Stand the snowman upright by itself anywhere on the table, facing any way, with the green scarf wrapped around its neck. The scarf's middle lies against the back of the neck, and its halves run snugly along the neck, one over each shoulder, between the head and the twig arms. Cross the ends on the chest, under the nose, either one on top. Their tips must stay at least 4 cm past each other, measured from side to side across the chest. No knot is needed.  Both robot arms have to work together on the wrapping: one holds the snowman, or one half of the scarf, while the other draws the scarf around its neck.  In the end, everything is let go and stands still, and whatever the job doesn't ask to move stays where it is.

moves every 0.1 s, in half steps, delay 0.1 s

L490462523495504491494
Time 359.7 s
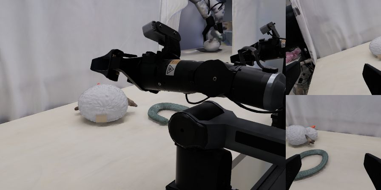C515 R575538527414520547546494588100 L482531416421506560558537572101

L478422545493510483494
L468394569492514478490
L461388585492514476493
L461418585492512478491
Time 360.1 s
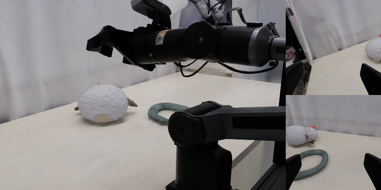C515 R575538527414520547546494588100 L479520423425517564565536567091

L464442579493510481494
L465458573493508483500
L475472550494506487500
L474476554494506489494
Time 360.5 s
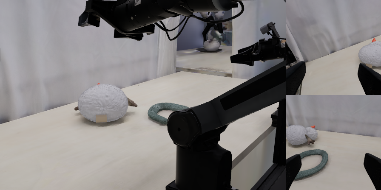C515 R575538527414520547546494588100 L473510436431527567572531561085

L473478564494508489494
L468476578494510487500
L478482559496508489500
L479488561495508491495
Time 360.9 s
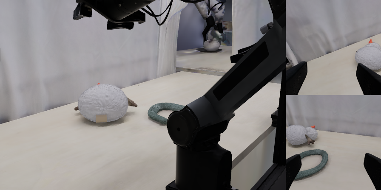C515 R575538527414520547546494588100 L468507446436535569577529557079

L476494569496508489495
L472488580496510487500
L479492561495508491500
L481504564495508491495
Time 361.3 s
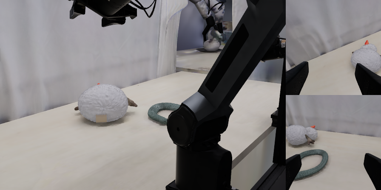C515 R575538527414520547546494588100 L463507457442541570581526553075

L479504572496508489495
L475506585496510487500
L483504564497508491500
L487510563497508491495
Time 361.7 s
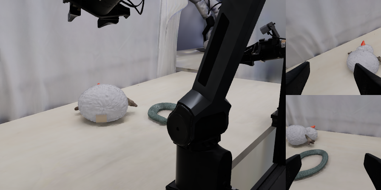C515 R575538527414520547546494588100 L460509468447547571585523548071

L486514571495508491495
L484520582496510489500
L489514563497506491500
L491518561497508491500
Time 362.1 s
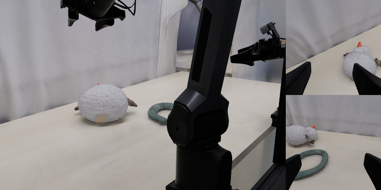C515 R575538527414520547546494588100 L457512479453552571588520544067

L490522567497508491500
L488530579495510491500
L494524560497508493500
L496526560497508491500
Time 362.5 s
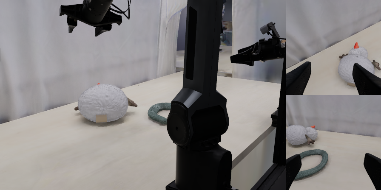C515 R575538527414520547546494588100 L455517490458556572590517540067

L497530564497508491500
L497536577495508491500
L500528557497508493500
L503534555497508491500
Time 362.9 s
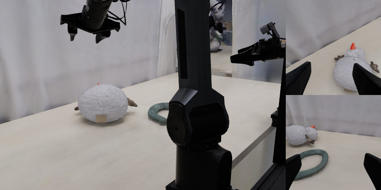C515 R575538527414520547546494588100 L454524500463560572592514535067

L502538559497508491500
L502544569497510491500
L505534554497508493500
L507538552497508493500
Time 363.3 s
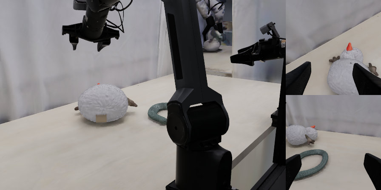C515 R575538527414520547546494588100 L453532509469563571594511531067

L509542556497508491500
L509550565497510491500
L510538548497508493500
L513542545497508493500
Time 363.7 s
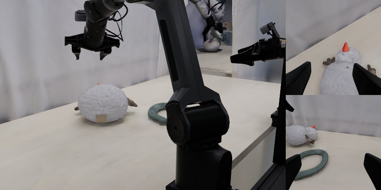C515 R575538527414520547546494588100 L454540517475566571596508527067

L514546549499508492500
L516554558499510492500
L515542543499508494500
L518540538497508493500
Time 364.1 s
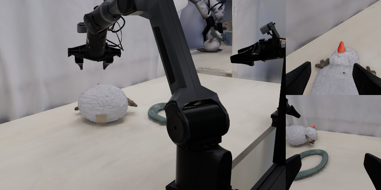C515 R575538527414520547546494588100 L455550525480568570597504523067

L516534535499506494500
L514532535499506494500
L515530531499506496500
L514524527501506496500
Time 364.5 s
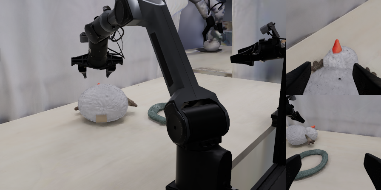C515 R575538527414520547546494588100 L457557529484570569598502521067

L511512520
L509506518
L507504516500502498500
L507504516
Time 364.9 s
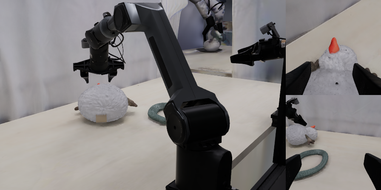C515 R575538527414520547546494588100 L458561532486571569598501519067

L509506516501504496500
L510508514
L508508514
L506502511
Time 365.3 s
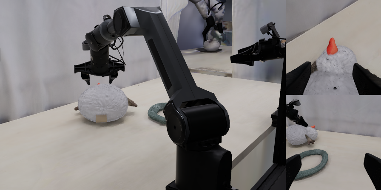C515 R575538527414520547546494588100 L459563533488571569598500518067

L507496509
L507492507
L507490505
L505492505
L505492505
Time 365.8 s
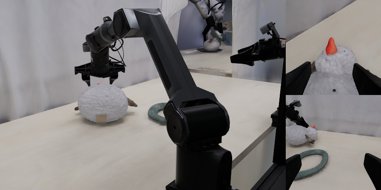C515 R575538527414520547546494588100 L459564534488572569598499518067

L504494503
hold
hold
hold
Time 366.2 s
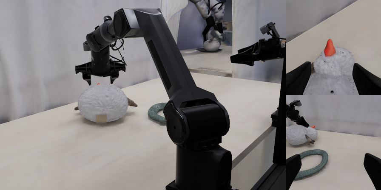C515 R575538527414520547546494588100 L460564535489571569599499517067

hold
L490512521502500500485
L485522538506500501485
L486524536506498501492
L489530531504498501494
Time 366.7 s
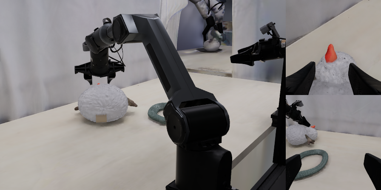C515 R575538527414520547546494588100 L458565538488569571599499517053

L491526529502498500494
L489520529
L493516519502498500500
L494516513
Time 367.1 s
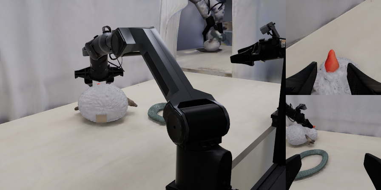C515 R575538527414520547546494588100 L457569543488568572599499517048

L494516511
L494514513
L496516511
L496516510
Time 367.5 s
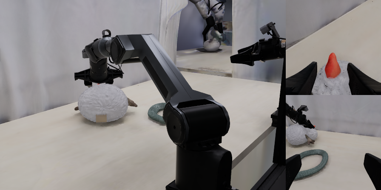C515 R575538527414520547546494588100 L456571546488567573599499517048

L497518508
L497516504
L498514500
L500514498498500500460
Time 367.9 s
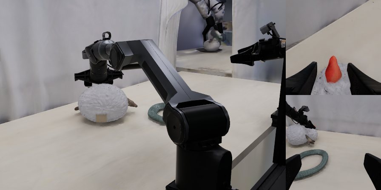C515 R575538527414520547546494588100 L456571547488567573599499517048

L498512498498500500460
L496512497498498500468
L496512497498498500485
L496512497498498500487
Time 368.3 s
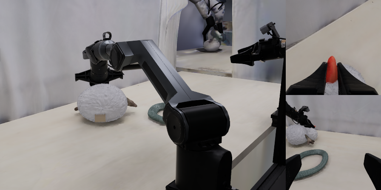C515 R575538527414520547546494588100 L457572548488567573599499517015

L496510497498498500487
L496510497498500500487
L496510497
L498508498
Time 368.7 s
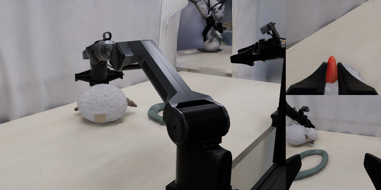C515 R575538527414520547546494588100 L456572547488567573598499517015

L500506498
L500506498
L500506498
L502506500
L502504500
L500504498
L500504498
L502504498
L502504498
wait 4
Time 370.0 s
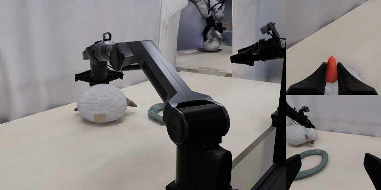C515 R575538527414520547546494588100 L456572548488567573599499517015

hold
R493498495484500497500 L507488483
R485496491466500494500 L514474466496500499490
R480494486455500492492 L520466443494502499490
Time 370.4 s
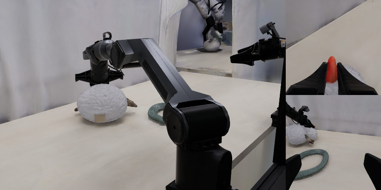C515 R575538527414523546546497589100 L457572546488568573599499517014

R478494486451502489492 L524460431496504499490
R476498486451504489492 L523460425500506500490
R476500488453504488500 L521460425502506500490
R481500491463506492500 L512458443506504501490
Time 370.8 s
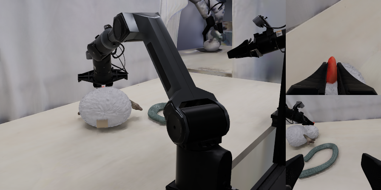C515 R571537525416538538546516587090 L463571533493573568599498513014

R479500490465506490495 L510458445508504503490
R477502490464508488495 L511460439511504504490
R477502490468508488500 L507458448511504504490
R476504488466510486495 L505462446513504504490
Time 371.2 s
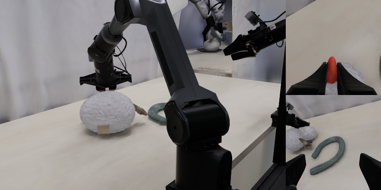C515 R568537523419549531550532580085 L468571521498574568600497507013

R471508489466512484495 L506466442513502504490
R477506492472512485500 L502468454511502506490
R473508491470514485495 L501476460511500506490
R469512489467514480495 L501484460511498504490
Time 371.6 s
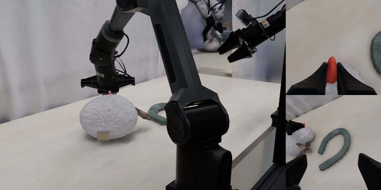C515 R564538521424560525557543570080 L471570511501572570600497502013

R462516485461516477493 L498492465510498504490
R459520481460518475495 L495500473510496504490
R455524476460522475493 L491498482508496503490
R456528474460524473495 L492498486506496503490
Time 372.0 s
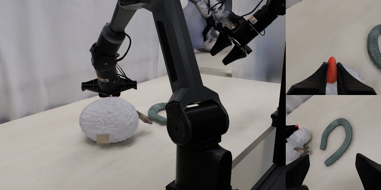C515 R558540519434572519568548556072 L473571505501569573600498501013

R456532474462526471493 L489496492
R458536474467526470495 L489496494
R458542470469528468494 L489494496500496502529
R459546468469530466500 L488494498500496502529
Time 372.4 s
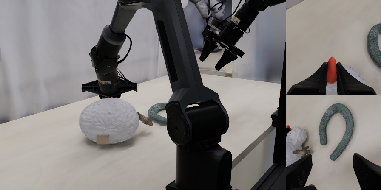C515 R550545516448585511582546535064 L473571504500568573600498501016

R459550467473530467500 L489488496496496501527
R461554465476532465500 L488480498491496503510
R464560461478534464500 L489474496483498503508
R468564460480534462500 L486466498477500504505
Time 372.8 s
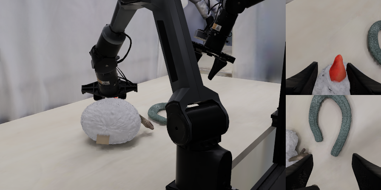C515 R543553511466594506593533514061 L473572502501571570600497502047

R473568459484536463500 L487458496469502505507
R479566460488534463500 L494452497467504504505
R487552469493526472500 L498456500473502503500
R494544475496522477500 L498460502477502502505
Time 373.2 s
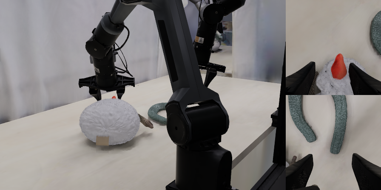C515 R537563505483599502598517494061 L471570500502583555600498500054

R498540477498518479500 L498464502479502502505
R498538479498516479500 L495466503481500503500
R499532482497514481500 L497468506483500503500
R502524486498510486500 L497472508489500502500
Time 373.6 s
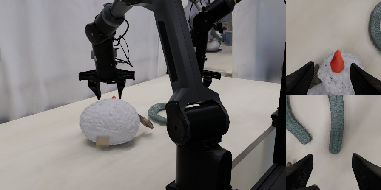C515 R535569502492600502599508485061 L471567498503590543600498497058

R504520489498510487500 L497470508489500502500
R504520489500508488500 L497470506487500502500
R504520489500508488500 L497468506485500504500
R504520489500508488500 L497468506485500504500
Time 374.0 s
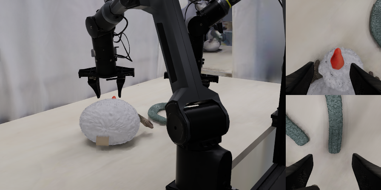C515 R534572500497600502598503480061 L471565497504595532600498496058

R505514493500506490500 L497468506487500504505
R507510495499504492500 L497468506487500504505
R509506495499502492500 L499472506493500503500
R509506495499500494500 L499476508
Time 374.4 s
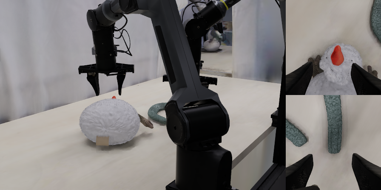C515 R534573499499600502597502478061 L471564497504597524600498495062

R509506497499500494500 L498478510
R509506497499500494500 L498478514506498503500
R507504497 L496478513506498503500
R504502499 L496478513506498503500
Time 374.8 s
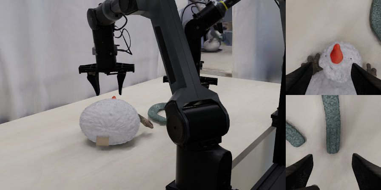C515 R534574499501600501597500477061 L471564496504597522600497495062

L498482510506498503500
L499488506
L499492504
L499492504
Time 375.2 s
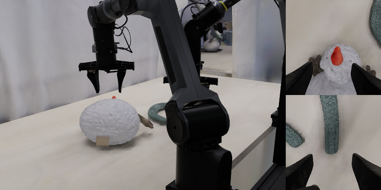C515 R535574499502600501597498477061 L471562498503597524600498496062

L498492502
L498494502
L500494502
L498496502
hold
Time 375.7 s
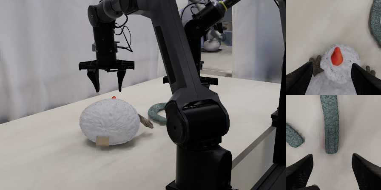C515 R535574499502600501597498477061 L471562498503597524600498496062

hold
hold
R498524502500504500495 L506520503494506501489
R497544504500508500500 L510534504487510502489
R495544503500508500500 L512538502487512502493
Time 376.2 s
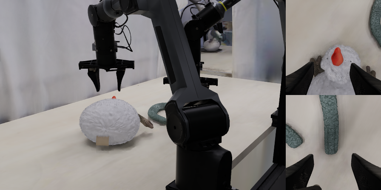C515 R535575499503600501597497477058 L471561499502597524600499495055

R497544504500508502500 L515548496484510499495
R497538504500506502500 L513546494484508497495
R500536502 L511542496486506498500
R500528502 L509536495488506498500
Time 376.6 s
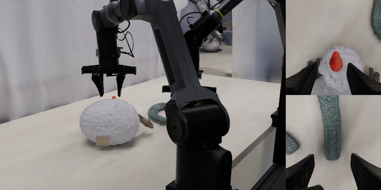C515 R534582499503600501597498474057 L472566500502598519600500491048

R502524502502504502495 L507532495490504498500
R502522502502504502495 L505530495490504498500
R502522502 L505530495490502498500
R501522504 L505528495490502498500
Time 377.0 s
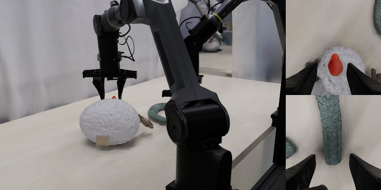C515 R534585499502600501596498472053 L473569500501599517599500490048

R503520505 L507528493490502498500
R503518505 L507526493490502498500
R503512505 L505522493492500497500
R501508504 L505518493494500497500
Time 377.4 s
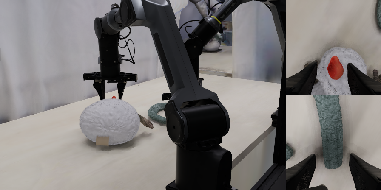C515 R534588499502600501596498472053 L473572500501599515599501488048

R503506505500500500460 L505516493494500497460
R503504505500500500460 L505516493494500497460
R503504505500500500462 L506516491492500497468
R501504504500500500481 L506516491492500497485
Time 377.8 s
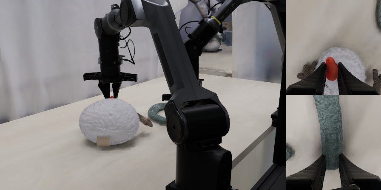C515 R534588499502600501596498472019 L473572500501599515599501488017

R502504502500500500482 L505514493494500497485
R502502502500500500482 L505512493494500497485
R502502502500500500482 L505512493
L503510492
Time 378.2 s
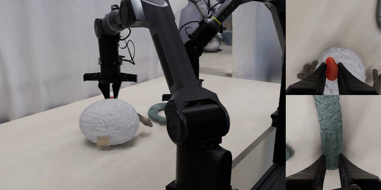C515 R534588499502600501596499472019 L473572500501599514599500488017

L503508492
L503508492
L503506492
L503506494
L503506492
L503504494
L503504494
L503504494
L503504494
L503502494
L503502494
L503502494
L503502494
L503502494
R503478505506486501490 L503472494509500497490
R507456509510472504490 L503442496519498497490
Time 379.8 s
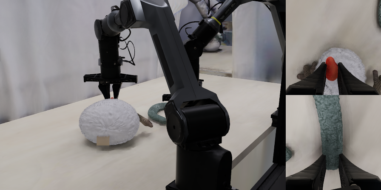C515 R534588499502600501596499472019 L473573500502599513599500489017

R512444514513460504490 L500422502529492497490
R513440518513456506490 L491402517540484501490
R515448519513456506490 L478388535552474507490
R515454519513458506490 L469380549558466514490
